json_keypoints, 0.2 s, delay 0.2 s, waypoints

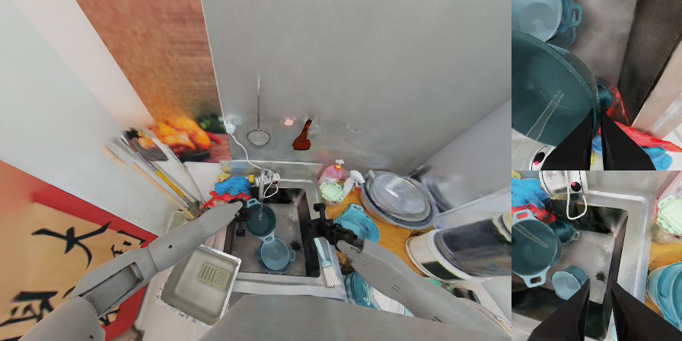R 391 -210 400, 56 14 -82, 17 -98 -5, 29. L 450 122 287, 12 -10 -99, 0 100 -10, 9. Base. Camera 161 57 1092, 62 0 -79, 1 -100 0
{"right": {"points": [323.8, -226.3, 498.4, 386.5, -185.6, 401.4, 394.9, -233.9, 399.0]}, "left": {"points": [435.4, 133.6, 405.6, 450.0, 136.7, 285.7, 450.1, 107.4, 288.5]}, "base": [0.0, 0.0, 0.000]}

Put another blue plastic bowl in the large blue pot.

{"right": {"points": [336.1, -191.5, 478.4, 398.2, -141.8, 384.5, 409.7, -194.8, 379.9]}, "left": {"points": [431.3, 127.5, 404.0, 446.0, 125.9, 284.5, 446.0, 106.0, 286.4]}, "base": [0.0, 0.0, 0.001]}
